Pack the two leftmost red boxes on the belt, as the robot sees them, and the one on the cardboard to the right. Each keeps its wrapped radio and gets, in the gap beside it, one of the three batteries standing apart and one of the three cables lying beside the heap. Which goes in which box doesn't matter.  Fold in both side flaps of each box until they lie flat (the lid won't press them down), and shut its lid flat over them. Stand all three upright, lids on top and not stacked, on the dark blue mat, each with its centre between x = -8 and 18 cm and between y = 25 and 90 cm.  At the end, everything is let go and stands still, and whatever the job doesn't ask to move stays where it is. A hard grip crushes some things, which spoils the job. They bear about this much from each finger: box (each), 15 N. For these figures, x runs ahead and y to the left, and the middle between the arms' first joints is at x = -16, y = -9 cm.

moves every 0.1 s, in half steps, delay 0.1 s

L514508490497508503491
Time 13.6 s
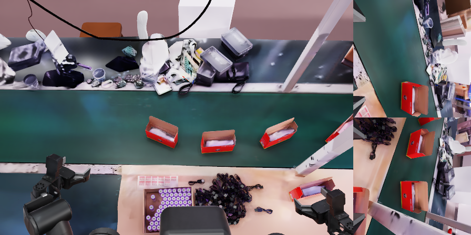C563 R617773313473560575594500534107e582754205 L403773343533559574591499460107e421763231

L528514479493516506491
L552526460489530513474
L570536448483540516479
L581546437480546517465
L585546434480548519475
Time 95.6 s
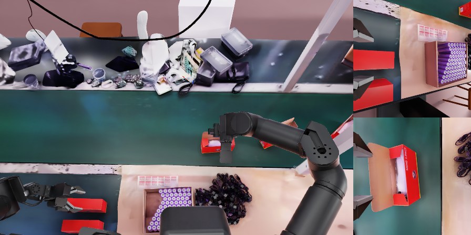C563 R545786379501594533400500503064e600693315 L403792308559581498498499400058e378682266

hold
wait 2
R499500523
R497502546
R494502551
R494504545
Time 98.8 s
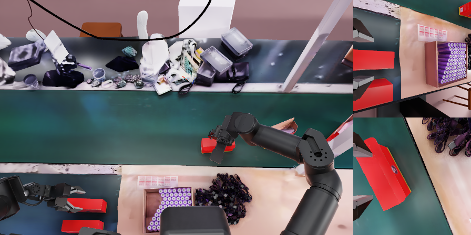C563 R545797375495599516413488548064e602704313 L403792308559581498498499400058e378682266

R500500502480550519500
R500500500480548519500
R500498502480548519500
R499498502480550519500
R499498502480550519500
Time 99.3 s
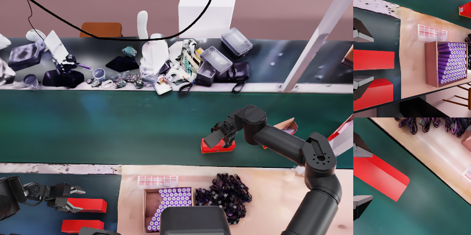C563 R545797375481598502446488583064e604708311 L403792308559581498498499400058e378682266

R498500500480548519500
R500500500480548519500
R500500500483542516500
R500498502487536514500
R498498500490524511500
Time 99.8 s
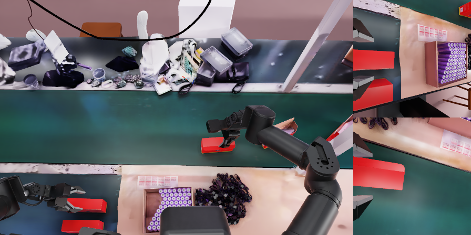C563 R544797375467594497482496598064e605711309 L403792308559581498498499400058e378682266

R498500500494516508500
R500500500497508503500
hold
hold
hold
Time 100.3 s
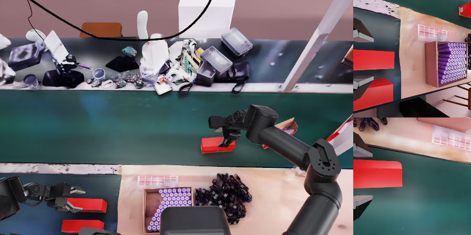C563 R544796375462593497492500600064e605713309 L403792308559581498498499400058e378682266

R500522502
R501546504500502502500
R498560500
R499560496
R497550497498500499495
R499546496498500499495
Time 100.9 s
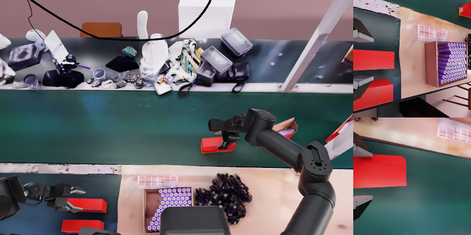C563 R545808376462592498494500600063e602718309 L403792308559581498498499400058e378682266

R497528497500498500492
R499510496500500500492
R498500499500500500492
R498500499500500500492
R498500500500500500492
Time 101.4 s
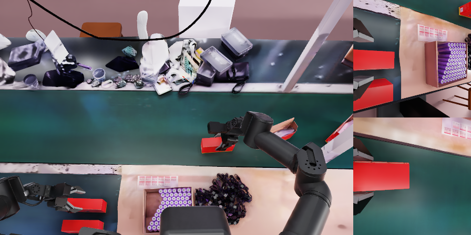C563 R544812376462592497493500600050e600720309 L403792308559581498498499400058e378682266

R498500500500500500492
R498500500500500500492
R498500500500498500492
R498500500500500500493
R498500500500500500495
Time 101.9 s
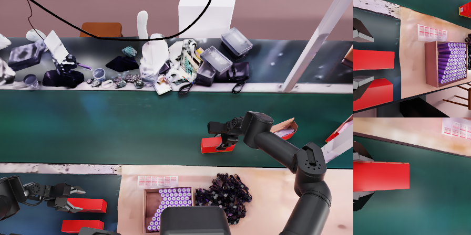C563 R544812376462592497493500600044e600720309 L403792308559581498498499400058e378682266

R500500500500500500495
R500500500500500500506
hold
hold
hold
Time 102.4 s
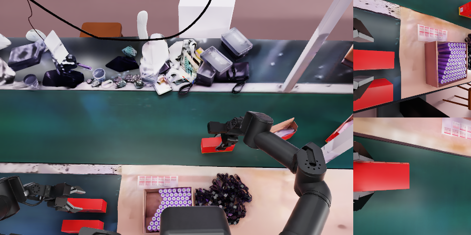C563 R544812376462592497493500600044e601720310 L403792308559581498498499400058e378682266

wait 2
R498480500
R498462499
R483458496502496501500
R467464492502492501500
R442478481500488500500
R426486477500488500500
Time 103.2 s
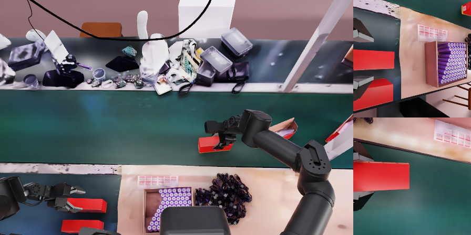C563 R538805373462593496489500599044e601717310 L403792308559581498498499400058e378682266

R419496472500488500500
R425502473500492500500
R439506476
R449510477
R464522486
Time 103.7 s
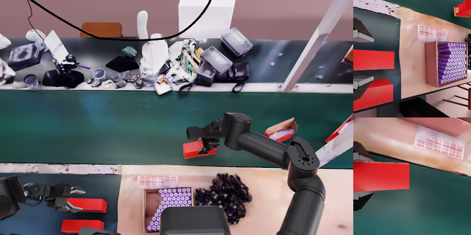C563 R521806367463593494484500599044e594719313 L403792308559581498498499400058e378682266

R472532488
R488532495
R497526497
R502514500
R502504500
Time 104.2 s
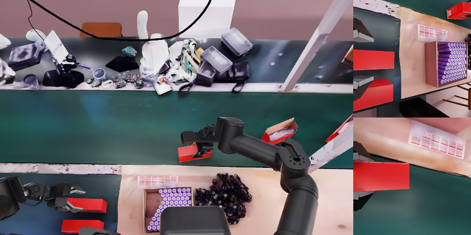C563 R517812366462592494483500599044e590722314 L403792308559581498498499400058e378682266

hold
hold
R500502500500498500514 L523498511501500498500
R500502500500498500514 L545496524502500493500
R501502498500500500511 L583494544505500488500
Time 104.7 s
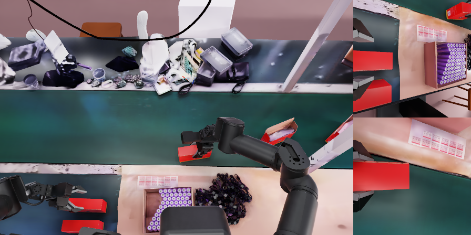C563 R517812366462592494483500598054e591722314 L407792310560580499498500400058e378684266

L608494556507500486500
R502474500 L624490560508502482500
R502446501 L624490560508502482500
R513426503 L624490562508500484505
R527424500 L625490564508498484505
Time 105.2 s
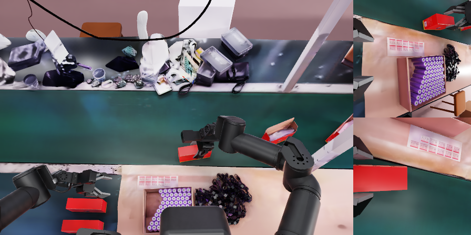C563 R518804365462592493483500598057e595718313 L436791325569572503498506400059e378699263

R564446493 L625490566507498486500
R589464486 L626486570507496488500
R621476481 L629482573506494490500
R630474476 L628490568503494495500
R638474476 L627494564500494498500
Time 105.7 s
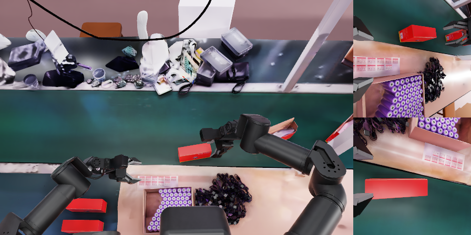C563 R542794361462592493482500598057e612710303 L466791341573568508503508400062e388733263

R636474475 L628498561498494500500
R624478478 L628500559497494505500e595578576
R613480481 L628504559496492507500e604566582
R581484486 L628506559494490508500
R556488493 L623508558492490510500
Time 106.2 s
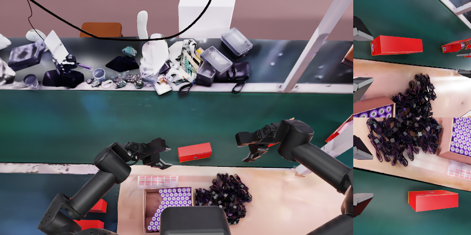C563 R571789355462592493483500599057e626705289 L497794356568573510512503401062e410751281

R524494496 L611506551494492510500
R511498502 L600504546496494507500
L572504534495496505500
L549504523497496505500
L521504511
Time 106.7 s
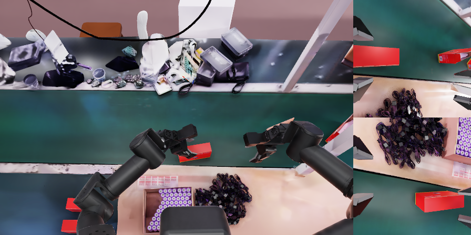C563 R574788355462592494483500599057e628704286 L518795366562577511518500402062e430753296

L509500502
hold
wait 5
L500524502
L499546502
L498560499
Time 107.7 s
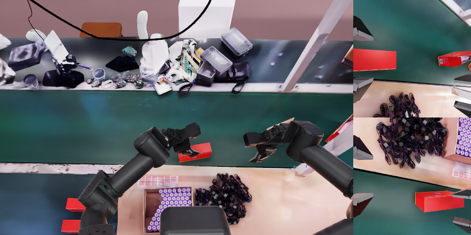C563 R574788355462592494483500598057e628704286 L519799368562577512518500402062e433754297

L499558496
L501552496498502500495
L501546496498502500495
L500526498500500500492
L499510496500500500492
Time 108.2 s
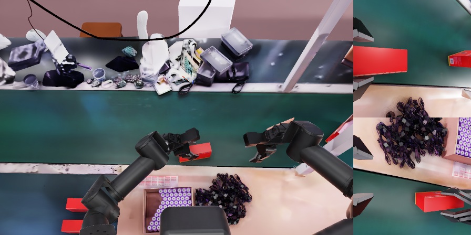C563 R574788355462592494483500598057e628704286 L519811367562578511517500402057e435755295

L501500498500500500492
L500500498500500500492
L501500498500500500492
L501500498500500500492
L500500500500500500492
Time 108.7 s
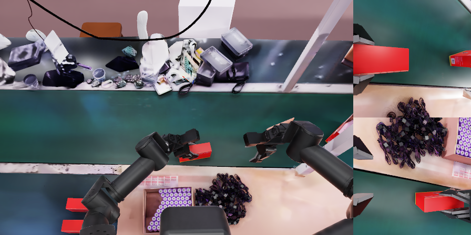C563 R574788355462592494483500598057e628704286 L519811367562578511517500402045e435756295

L500500500500500500493
L500500500500500500495
L500500500500500500495
L500500500500500500506
hold
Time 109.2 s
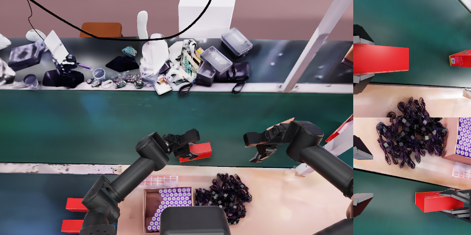C563 R574788355462592494483500598057e628704286 L519811367562578511517500402044e434756295

hold
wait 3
L496480499
L493458498
L471456493501504498500
L450466490501506498500
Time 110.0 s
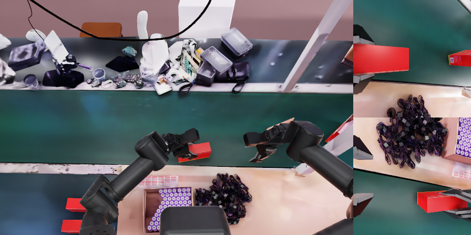C563 R574788355462592494483500598057e628704286 L517805366562578510516500401044e430755294

L415486480500506500500
L400492471500508500500
L383498467500508500500
L376496463500510500500
L369496460500508500500
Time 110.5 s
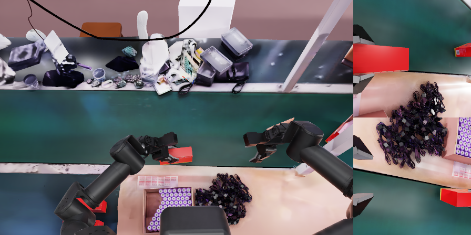C563 R574788355462592494483500598057e628704286 L490804358563578505509499400044e411750285

L369496460500508500500e422468435
L369498460500508500500e430466435
L369500460500506500500
L366502459
L366504459499504502500
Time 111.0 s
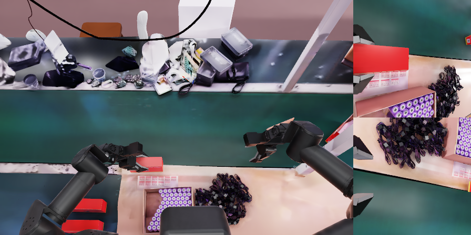C563 R574788355462592494483500598057e628704286 L458803348564577501502500400044e393739270

L368504458
L368504458500502500500
L366504457
L365506455
L379504460499500502500e486476477
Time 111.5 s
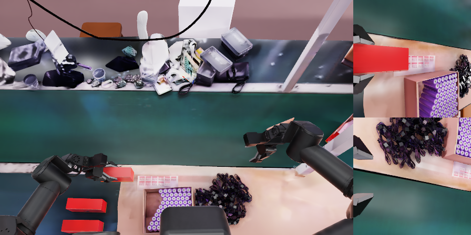C563 R574788355462592494483500598057e628704286 L425803337564577500499500400044e383727261

L394504464e496492483
L420502476
L438504480
L453514487
L463526491500500500500
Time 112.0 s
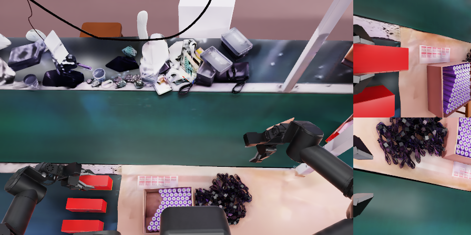C563 R574788355462592494483500598057e628704286 L405806330563578499498499400044e382725258

L483528498
L495524505
L501510506
L501504504
L500504502
